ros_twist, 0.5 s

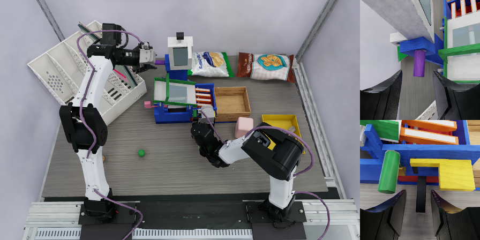R 354 -49 53, 94 6 -34, 5 -100 -4, 35. L 514 130 256, 27 -86 -43, -86 -1 -51, 44. Camera -140 21 964, 49 2 -87, -1 -100 -2

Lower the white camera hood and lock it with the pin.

right_twist: {linear: {x: -0.101, y: 0.034, z: 0.085}, angular: {x: 0.05, y: -0.05, z: -0.01}}
right_gripper: {position: 0.036}
left_twist: {linear: {x: 0.001, y: -0.015, z: -0.029}, angular: {x: 0.01, y: 0.05, z: -0.01}}
left_gripper: {position: 0.046}
